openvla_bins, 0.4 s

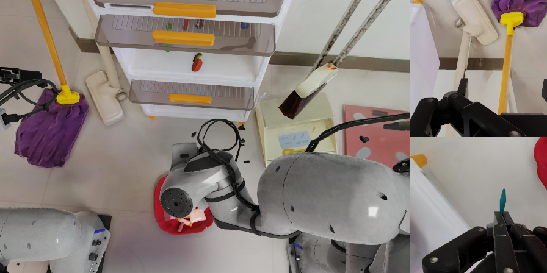R -29 61 881, 8 -22 97, -65 72 22, 5. L -438 -144 650, 2 -18 98, -100 -7 1, 89. Camera 969, 0 -33 -94

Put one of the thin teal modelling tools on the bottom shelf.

143 89 136 185 131 135 0 128 128 128 128 128 128 255
